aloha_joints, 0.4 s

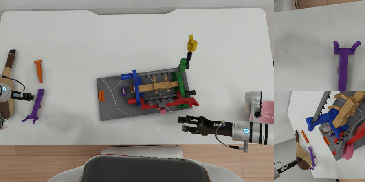R joints -14 95 -92 -87 105 84 5, 183 -137 189, 15 89 -43, -37 -36 -86, 58. L joints -35 -53 156 80 -96 -42 -188, 297 418 109, 10 -2 -99, 15 99 0, 28. Camera 145 3 861, 22 1 -98, -2 -100 -2
[-0.603, -0.918, 2.723, 1.390, -1.675, -0.734, -3.287, 0.47, -0.253, 1.661, -1.609, -1.520, 1.829, 1.472, 0.095, 0.98]

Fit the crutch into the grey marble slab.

[-0.536, -1.010, 2.768, 1.334, -1.612, -0.642, -3.283, 0.46, -0.253, 1.661, -1.609, -1.520, 1.829, 1.472, 0.095, 1.00]
